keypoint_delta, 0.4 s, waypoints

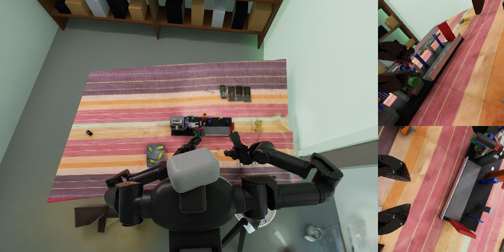R 247 1187 205, -12 95 29, 92 -1 40, 46. L 43 1176 285, 48 55 68, -76 65 1, 13. Camera 1286, -1 96 30, 100 2 0

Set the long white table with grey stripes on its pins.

R536501482495498510507497506 L488486481504498499497503499
